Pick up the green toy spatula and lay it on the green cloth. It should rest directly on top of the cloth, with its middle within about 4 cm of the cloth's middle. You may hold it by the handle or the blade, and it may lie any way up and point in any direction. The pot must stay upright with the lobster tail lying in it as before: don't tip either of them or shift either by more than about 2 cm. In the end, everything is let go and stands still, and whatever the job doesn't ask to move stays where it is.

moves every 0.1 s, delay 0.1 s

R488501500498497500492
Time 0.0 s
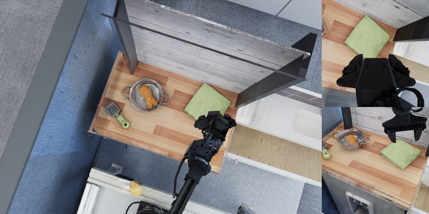C582 R538699268519594529402520498050

R481499500497494500492
R462501501494489501500
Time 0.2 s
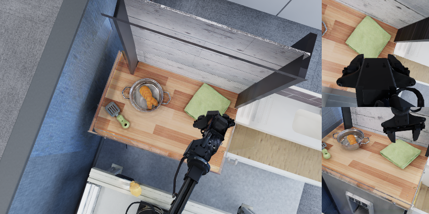C582 R534701269517595527402519495043

R450501501493486501500
R440502503492483501500
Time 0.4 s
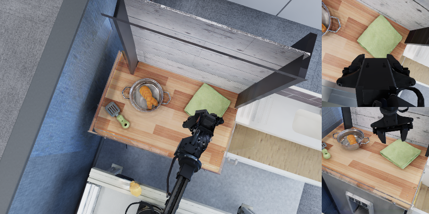C582 R524701269513596524403517484043

R438504503491482501500
R436506504491481501500
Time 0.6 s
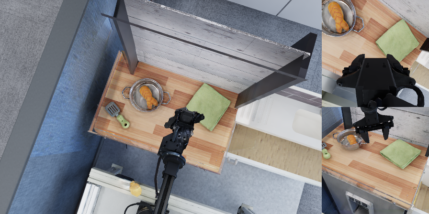C582 R511703269508598518405513472043

R436509503491481501500
R438512503491481501500
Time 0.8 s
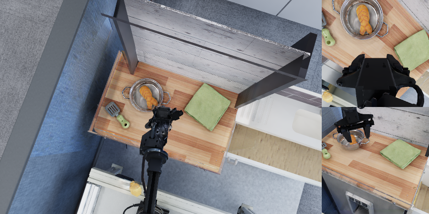C582 R497704269505599513410510458043

R438516503491481502500
R448517504493484502500
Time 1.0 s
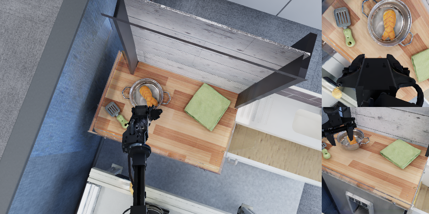C582 R485708269503600506417505445043

R459518502494488502500
R475514501496493501500
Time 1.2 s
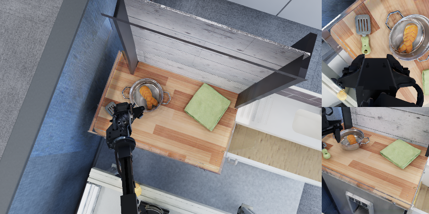C582 R476712268501600500422501437043

R485510501498495501500
R494503504
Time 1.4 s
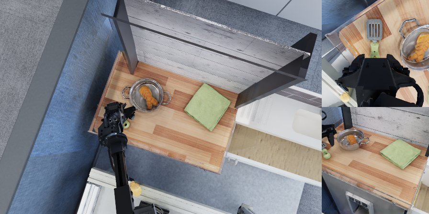C582 R473715267501600497424499435043

R499499505
R501496507503501500500
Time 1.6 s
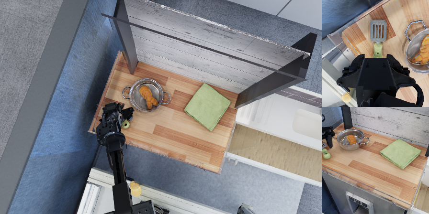C582 R472716267501600496425498434043

R501497506
R501497506
R501497506
